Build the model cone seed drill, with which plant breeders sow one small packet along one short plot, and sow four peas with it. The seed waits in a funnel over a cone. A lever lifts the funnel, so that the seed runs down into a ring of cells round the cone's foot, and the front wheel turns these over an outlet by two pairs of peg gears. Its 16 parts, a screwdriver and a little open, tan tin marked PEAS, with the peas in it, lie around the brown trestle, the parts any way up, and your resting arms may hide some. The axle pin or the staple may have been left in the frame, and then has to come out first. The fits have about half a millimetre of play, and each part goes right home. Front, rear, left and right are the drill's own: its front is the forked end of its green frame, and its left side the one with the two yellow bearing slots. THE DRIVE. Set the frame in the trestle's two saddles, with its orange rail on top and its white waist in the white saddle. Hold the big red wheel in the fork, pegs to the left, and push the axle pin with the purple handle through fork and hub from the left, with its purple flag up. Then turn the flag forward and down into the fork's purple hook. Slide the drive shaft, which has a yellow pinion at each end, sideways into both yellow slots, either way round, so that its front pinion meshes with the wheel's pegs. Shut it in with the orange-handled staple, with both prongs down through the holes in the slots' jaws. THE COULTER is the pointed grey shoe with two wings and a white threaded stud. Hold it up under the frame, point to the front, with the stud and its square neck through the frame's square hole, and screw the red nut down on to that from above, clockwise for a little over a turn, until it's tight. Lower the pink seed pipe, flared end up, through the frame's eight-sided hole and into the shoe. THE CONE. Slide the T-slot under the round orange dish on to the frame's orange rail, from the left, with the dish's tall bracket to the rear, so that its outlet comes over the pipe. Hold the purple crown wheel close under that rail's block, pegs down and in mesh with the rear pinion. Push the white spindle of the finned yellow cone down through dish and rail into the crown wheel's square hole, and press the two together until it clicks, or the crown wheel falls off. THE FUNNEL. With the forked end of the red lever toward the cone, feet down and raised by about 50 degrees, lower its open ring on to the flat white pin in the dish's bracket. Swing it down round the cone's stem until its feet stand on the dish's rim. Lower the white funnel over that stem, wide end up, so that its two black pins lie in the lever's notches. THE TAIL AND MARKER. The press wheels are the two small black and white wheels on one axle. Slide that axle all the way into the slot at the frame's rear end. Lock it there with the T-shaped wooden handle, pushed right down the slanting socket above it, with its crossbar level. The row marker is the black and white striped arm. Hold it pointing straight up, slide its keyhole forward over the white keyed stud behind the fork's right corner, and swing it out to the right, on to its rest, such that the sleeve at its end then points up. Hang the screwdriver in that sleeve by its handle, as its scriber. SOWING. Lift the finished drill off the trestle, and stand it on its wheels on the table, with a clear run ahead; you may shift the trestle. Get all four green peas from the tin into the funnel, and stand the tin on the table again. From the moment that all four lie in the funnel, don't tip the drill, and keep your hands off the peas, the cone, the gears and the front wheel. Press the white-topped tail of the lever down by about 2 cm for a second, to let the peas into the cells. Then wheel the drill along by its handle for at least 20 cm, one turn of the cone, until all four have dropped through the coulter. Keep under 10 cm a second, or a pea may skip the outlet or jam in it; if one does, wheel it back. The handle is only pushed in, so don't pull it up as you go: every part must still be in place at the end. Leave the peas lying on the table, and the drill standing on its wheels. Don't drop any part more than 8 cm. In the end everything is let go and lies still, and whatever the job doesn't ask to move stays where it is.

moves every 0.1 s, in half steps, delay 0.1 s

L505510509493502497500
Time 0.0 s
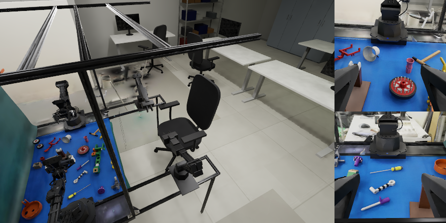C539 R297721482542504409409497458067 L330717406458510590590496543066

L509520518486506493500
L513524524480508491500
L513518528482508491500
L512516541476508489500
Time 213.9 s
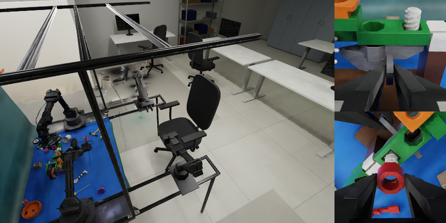C539 R280758450499600501455500411027 L288776443406515470469501595007

hold
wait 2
R499504497
R498508495498502499490
R500514496
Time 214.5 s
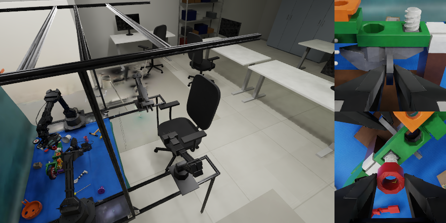C539 R280758450499600500455500411027 L288776443406515470469501595007

R501518498498500499490
R501522503
R501526507
R500524509
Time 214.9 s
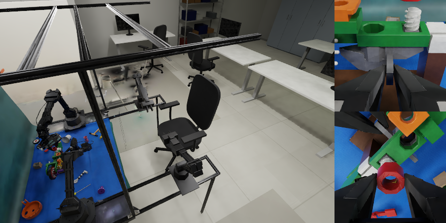C539 R280759448500600498455498411027 L288776443406515470469501595007

R498524508
R498522508
R500524509
R500526509505500498490
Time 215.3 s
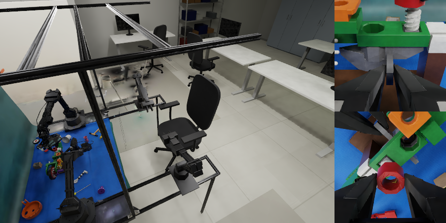C539 R280761449500600497455497411027 L288776443406515470469501595007

R498524508507500499490
R498524508507500499490
R498522508506502501490
R498522508506502501490
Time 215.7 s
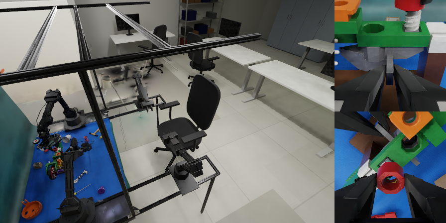C539 R280761449500600497456498410027 L288776443406515470469501595007

R498522508506502501490
R498522508506500501490
R499518506
R497512505
R498510504
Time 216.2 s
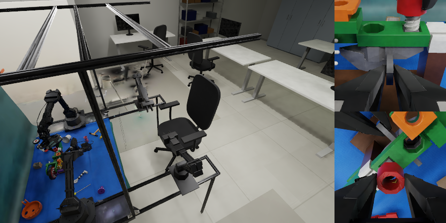C539 R280762449500600499456499410027 L288776443406515470469502595007

R498508504
R498508504
R501506503
R499506502
R499504502
R499504502
R499504502
R499504502
R499504502
R499504502
R499504502
R499504502
R499504502
R499504502
R498504504
R497504505
R497504507
R496504509
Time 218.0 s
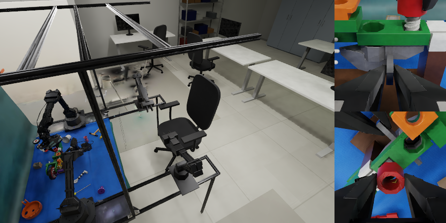C539 R280763449500600499455499411027 L288776443406515470469502595007

R497504507
R495504506
R496504505
R496504503
R500504500
R502506501
R502506501
R504506502
R504506506
R503506508
R500506509
R498506508
R498506508
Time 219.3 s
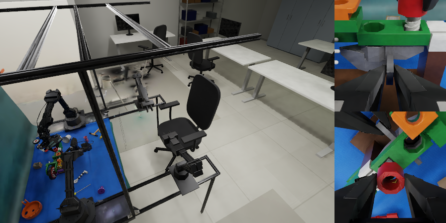C539 R280763449500600498455499411027 L288776443406515470470502595007

R498506508
R500506504
R499506502
R499506502
R498506504
R500508504
R498506504
R498506504
R498506504
R501506503
R498506504
R500508504
R500508504
R501506503
R501506503
R501506503
R500508504
R500508504
R501502507
R501494507504500500490
R500488504
R502484501
